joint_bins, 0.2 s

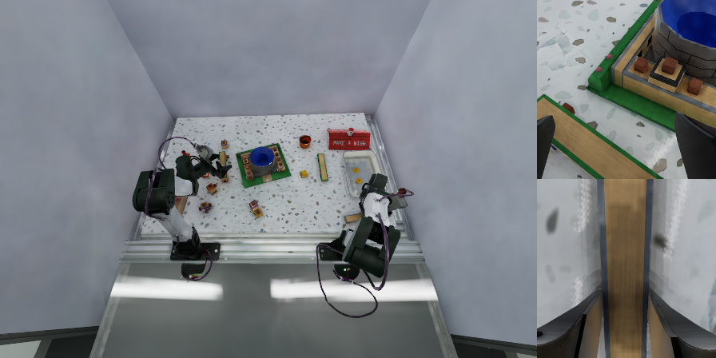R joints -27 62 27 -37 23 49, 148 -425 22, 8 -49 -87, -99 -17 0, 31. L joints 5 99 30 56 47 10, 393 216 95, 72 -68 -13, -68 -73 0, 86. Camera -208 -47 932, 51 5 -86, 1 -100 -5

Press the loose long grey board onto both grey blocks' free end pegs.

128 128 130 125 128 128 0 128 128 128 128 128 128 255
